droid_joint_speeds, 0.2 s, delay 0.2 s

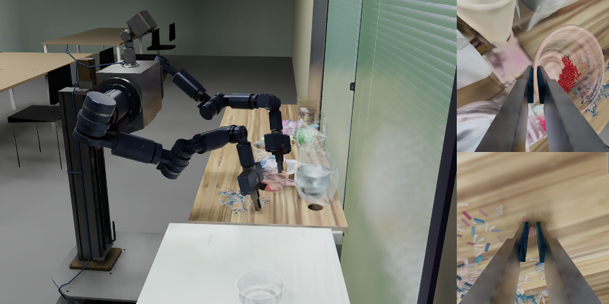R joints 155 -113 17 36 42 -82 -106, 511 -100 14, 23 -6 -97, -26 -97 0, 11. L joints -142 -101 119 -45 -35 77 2, 599 164 65, 13 -43 -89, -50 -81 32, 5. Camera 573 -1774 854, -10 93 -34, 99 11 0

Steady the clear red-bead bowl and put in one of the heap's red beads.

[0.00, 0.00, 0.00, 0.00, 0.00, 0.00, 0.00, 0.99, 0.00, 0.00, 0.00, 0.00, 0.00, 0.00, 0.00, 0.99]
